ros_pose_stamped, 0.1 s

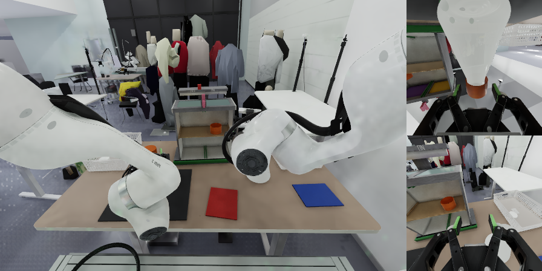R 536 -173 211, 96 -12 -27, -12 -99 -1, 68. L 481 209 161, 95 30 8, -30 95 0, 78. Camera -102 -43 547, 88 4 -47, 3 -100 -4
right_pose: {position: {x: 0.5358, y: -0.1727, z: 0.2113}, orientation: {x: 0.794, y: -0.052, z: 0.605, w: 0.034}}
right_gripper: {position: 0.0676}
left_pose: {position: {x: 0.4806, y: 0.2094, z: 0.1609}, orientation: {x: -0.105, y: 0.670, z: 0.113, w: 0.726}}
left_gripper: {position: 0.0782}

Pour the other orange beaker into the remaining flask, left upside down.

right_pose: {position: {x: 0.5634, y: -0.1257, z: 0.1979}, orientation: {x: 0.782, y: -0.019, z: 0.622, w: 0.012}}
right_gripper: {position: 0.0679}
left_pose: {position: {x: 0.4456, y: 0.1998, z: 0.1600}, orientation: {x: -0.109, y: 0.670, z: 0.112, w: 0.726}}
